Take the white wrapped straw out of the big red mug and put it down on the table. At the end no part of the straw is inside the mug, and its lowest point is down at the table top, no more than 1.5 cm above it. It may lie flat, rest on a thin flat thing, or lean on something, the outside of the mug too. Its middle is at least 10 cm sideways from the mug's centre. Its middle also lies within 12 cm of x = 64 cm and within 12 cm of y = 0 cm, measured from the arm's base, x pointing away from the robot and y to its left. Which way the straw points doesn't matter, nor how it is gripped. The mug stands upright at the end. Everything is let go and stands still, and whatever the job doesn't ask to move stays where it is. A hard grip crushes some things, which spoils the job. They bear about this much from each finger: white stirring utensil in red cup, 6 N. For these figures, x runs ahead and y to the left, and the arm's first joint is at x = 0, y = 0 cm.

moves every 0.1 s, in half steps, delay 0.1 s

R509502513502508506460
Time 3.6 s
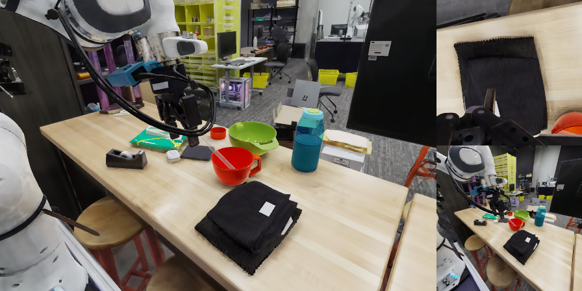C528 R484562369516598487444520580088e381472304

R515504526502516511460
R527508542504524517460
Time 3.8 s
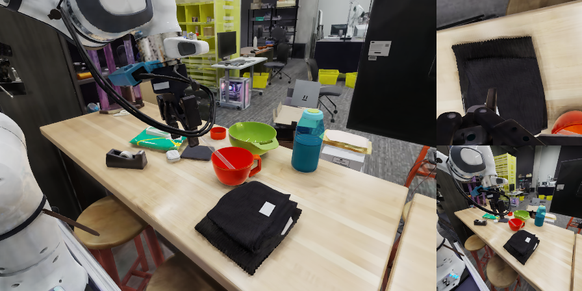C528 R485562371514598487446518582081e383471306

R530508547505530518460
R530508547505530518464
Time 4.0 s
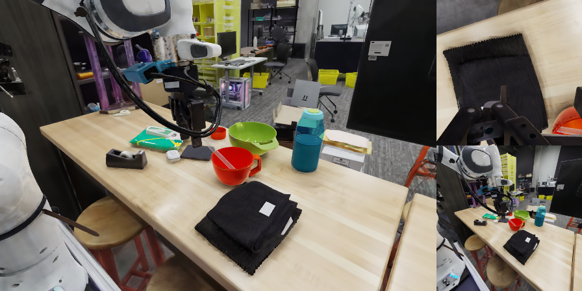C528 R487564375506599488454514588060e391467312

R529508548503530519474
R529510548506530520485
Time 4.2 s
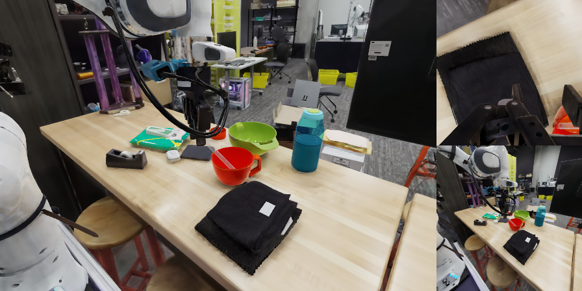C528 R490565380498599489464510593039e399463318

R530512547506528520495
R531514544505528518500
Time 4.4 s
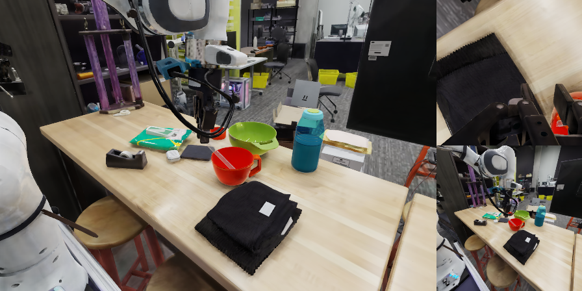C528 R493566385490599492474505596028e407462324

R527514547503530519500
R529514548506530520500
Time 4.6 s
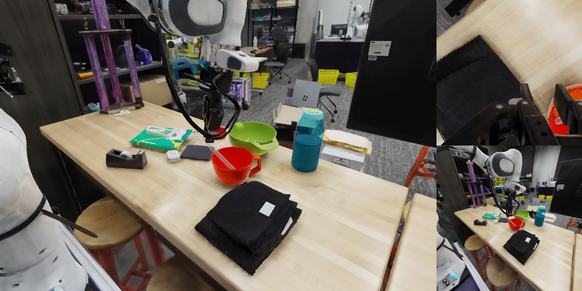C528 R496568390482598495485502599029e414461329

R530516547506530520500
R529518545505530518500
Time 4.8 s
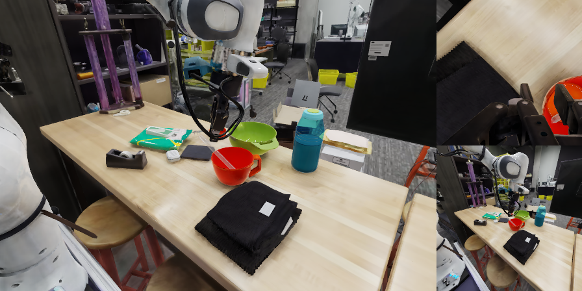C528 R499569394476597498493500600029e420462333

R527518547505528518500
R529520545506528520500
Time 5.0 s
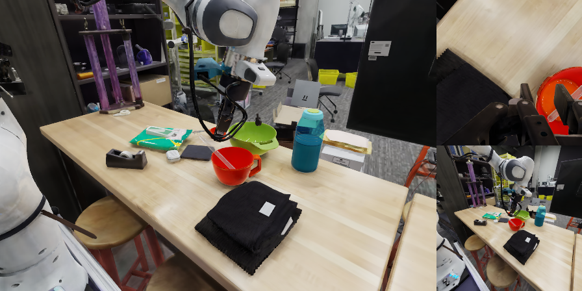C528 R502572400468595504508498600029e428463338

R528520544506530520500
R528524544505530518500
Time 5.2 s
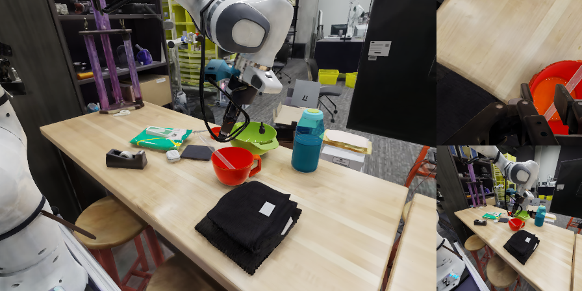C528 R504574403464593509516497599029e433465341

R525526543505528518500
R521528541505526518500
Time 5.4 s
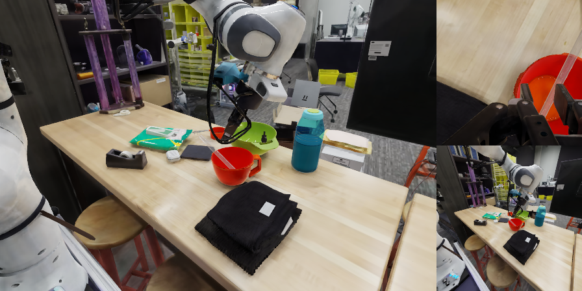C528 R508577409458589516530497595029e440468345

R519526533505524516500
R513518525503518512500
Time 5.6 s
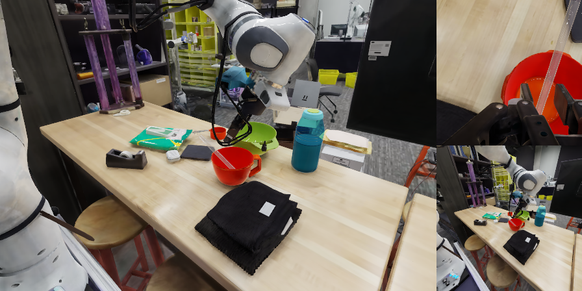C528 R510581413454586522539498592029e445470348

R506514517503514508500
R504516514502510506500
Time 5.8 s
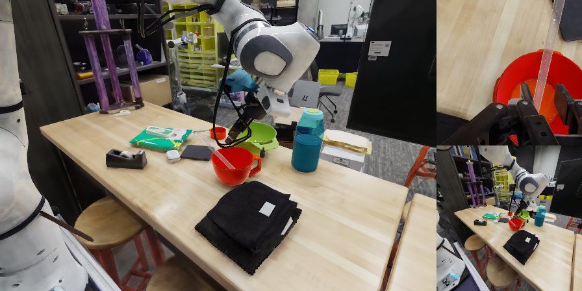C528 R511583416452584526545499589029e447471349

R502518511500508504500
R503516508502506503500
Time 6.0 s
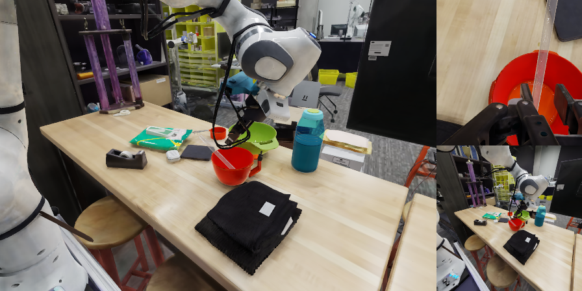C528 R511584417451583527547499588029e448472350

R503512508502506503500
R503512508502506503500
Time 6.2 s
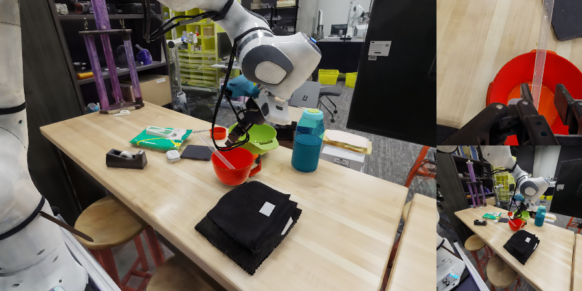C528 R511586417451582529549500587029e449473350

R503514508499506503500
R503512508501506502500
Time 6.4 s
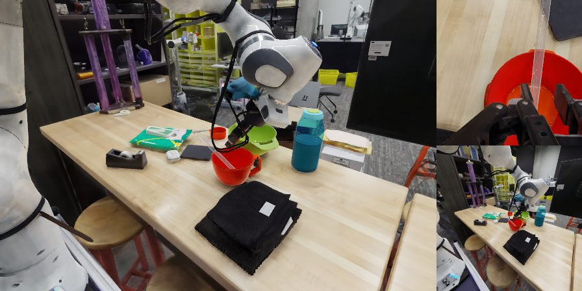C528 R511587418450581530551500586029e450473351

R503504505
hold
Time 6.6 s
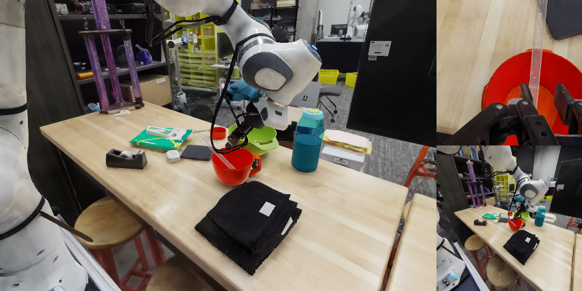C528 R511588419450581531553500585029e451474351

hold
hold
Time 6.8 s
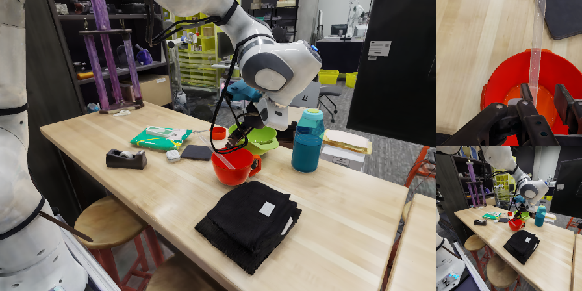C528 R511588419450581532553500585029e451474351

hold
R495522508
R491544513
R483558518500502500500
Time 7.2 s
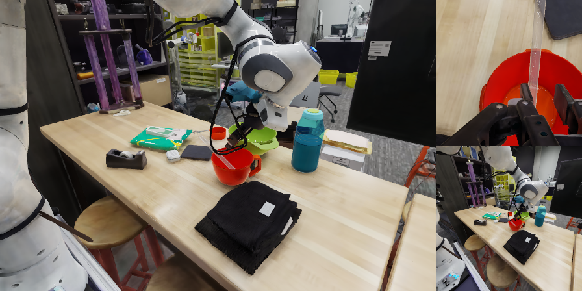C528 R511590420450581532553500585029e452474352

R482548516
R483532514
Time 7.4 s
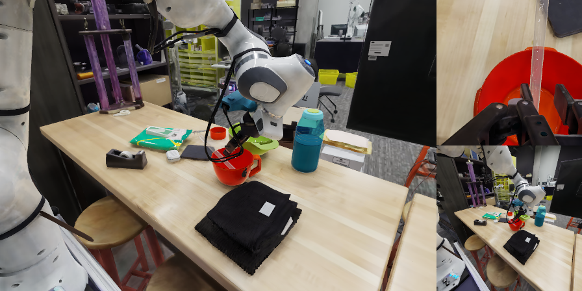C528 R509596421450581532554500584029e453476353

R488524510
R491522508
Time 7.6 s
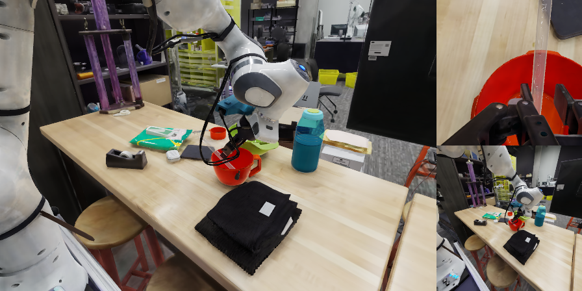C528 R507599423450581532554500584029e453476354

R491518508
R493516507
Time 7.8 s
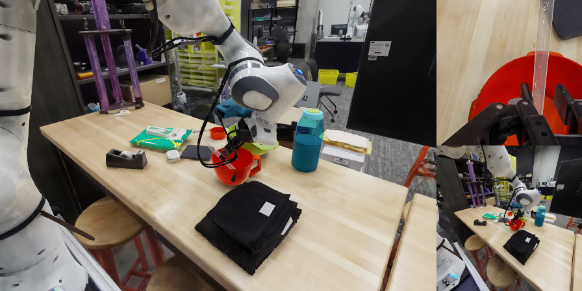C528 R506601423450581532554500584029e454477355

R493516507
R493514504
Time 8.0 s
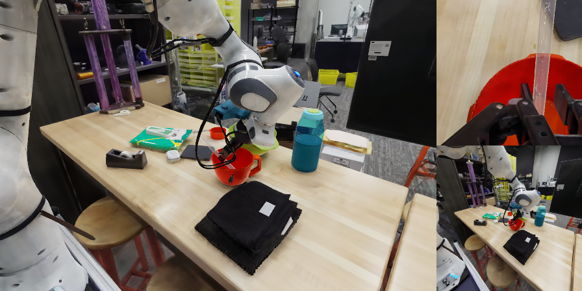C528 R505603424450581532554500584029e454477355

R495512503
R496510505
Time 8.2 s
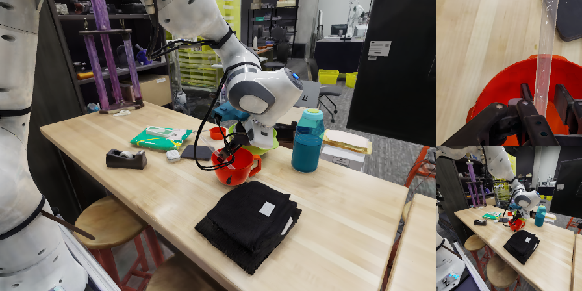C528 R505604424450581532554500584029e454477356

R494510506
R496508505500502500481
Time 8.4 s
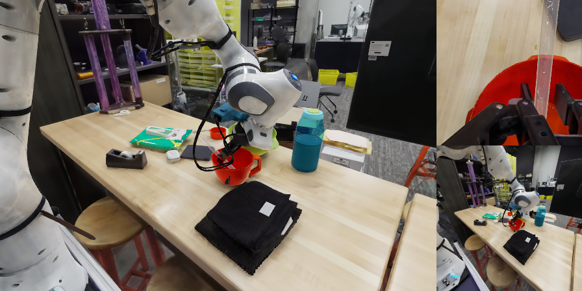C528 R504605425450581532554500584029e454478356

R498506501500502500481
R500504500500500500484
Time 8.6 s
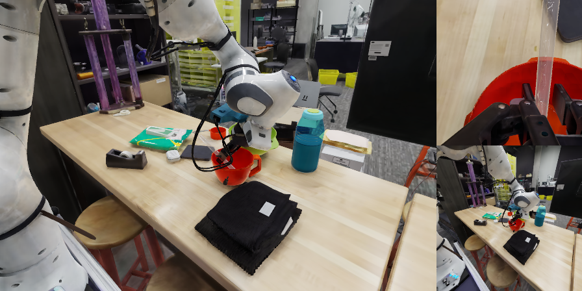C528 R504605425450581532554500584026e454478356

R500502500500500500495
hold
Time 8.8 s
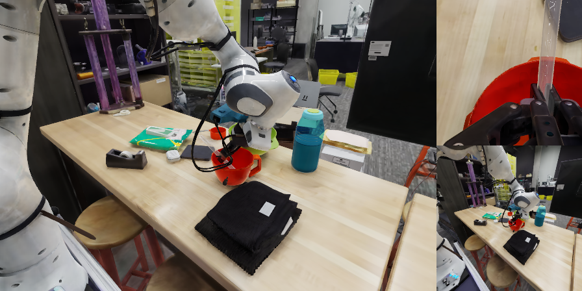C528 R504606425451581533555500584009e454478356

hold
R497484502494500494500
R492468505491500487500
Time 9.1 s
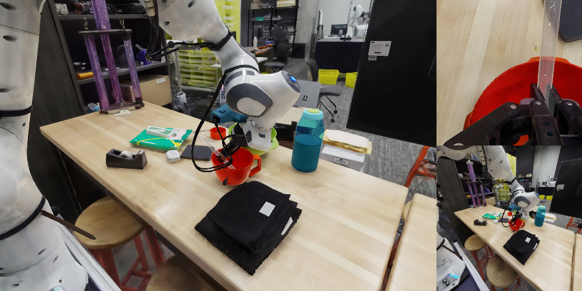C528 R504605425451581532555500584010e453477356

R487454506485500476500
R488456500479500471500
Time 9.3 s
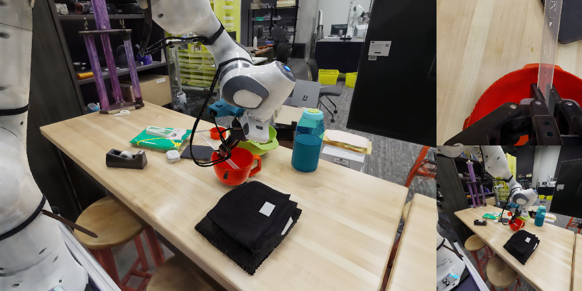C528 R504603426454584530555500584010e451476356

R493462497477500467500
R494460499477500467500
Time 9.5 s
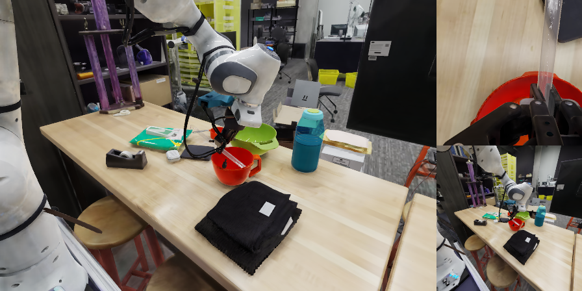C528 R502597427466591522555500584010e443471353

R496460493477500467500
R498458494477500467500
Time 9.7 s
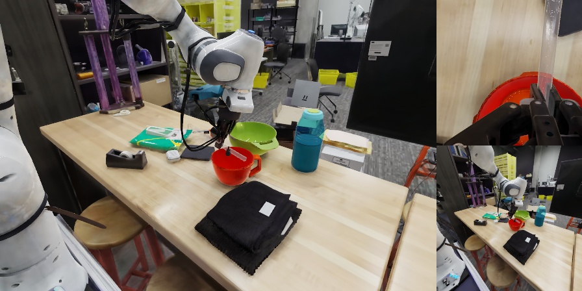C528 R502592427478596514554500584010e437468351

R500476496487500480500
R500496496497502495500
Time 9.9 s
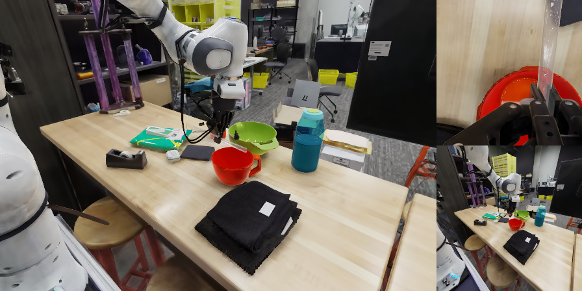C528 R502588427488599508554500584010e434466349

R506506494
hold
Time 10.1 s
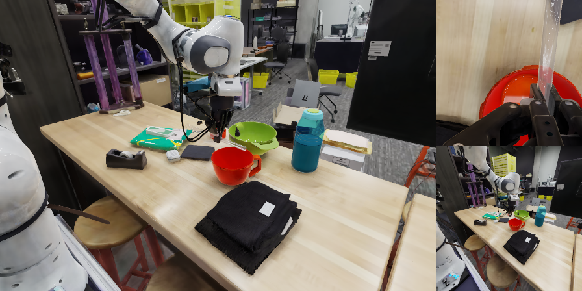C528 R502588426489599507555500583010e433466348

R498498504
hold
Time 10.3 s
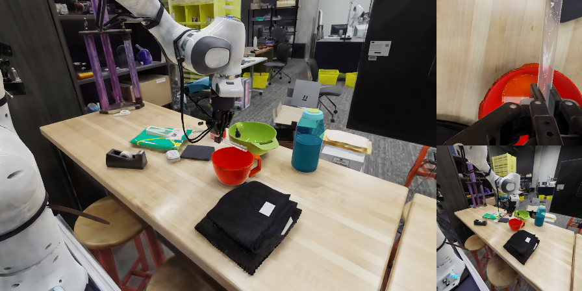C528 R502588426489599507555500584010e433466349

hold
hold
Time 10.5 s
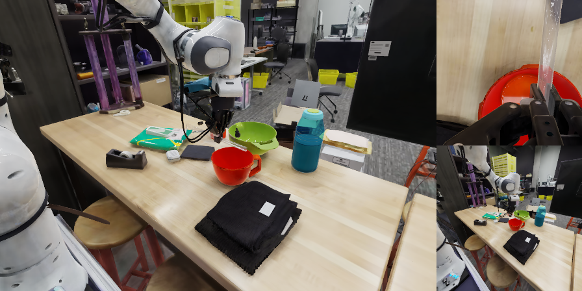C528 R502588427489599507555500584010e433466349

R499500503499510498500
R498500508497520499500
R496500519496528498500
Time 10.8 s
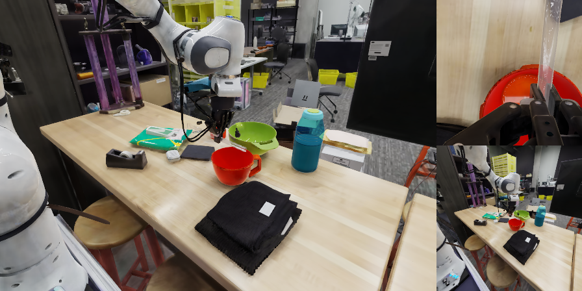C528 R502588427489599507558501582010e433466349

R497500528496536498500
R497502535495538496500
